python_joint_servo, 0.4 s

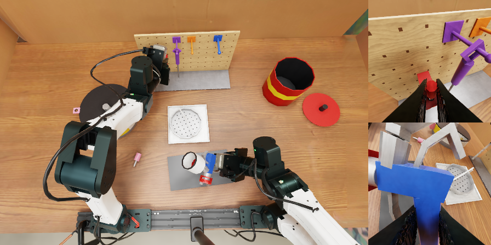R joints 19 52 14 -10 -37 -58, 186 -81 88, 32 74 -59, 93 -13 34, 28. L joints -14 113 67 24 5 2, 537 95 155, 87 -32 -38, -34 -94 1, 14. Camera 68 26 801, 34 0 -94, -3 -100 -1
right.servo_j([0.331, 0.916, 0.251, -0.169, -0.638, -1.017])
right.gripper.move(0.028)
left.servo_j([-0.252, 1.970, 1.162, 0.416, 0.087, 0.034])
left.gripper.move(0.014)

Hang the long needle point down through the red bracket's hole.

right.gripper.move(0.000)
left.servo_j([-0.254, 1.979, 1.167, 0.400, 0.086, 0.031])
left.gripper.move(0.000)
